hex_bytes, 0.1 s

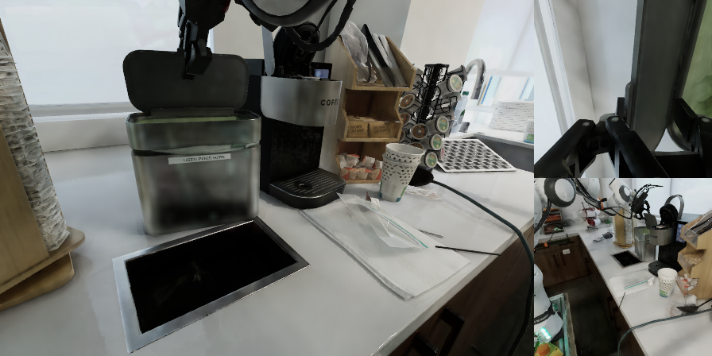R -150 9 526, -41 68 60, 28 73 -63, 49. Camera 319, 2 41 91, 100 -5 0

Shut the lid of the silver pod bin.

7F58937D586F7FB7F3707
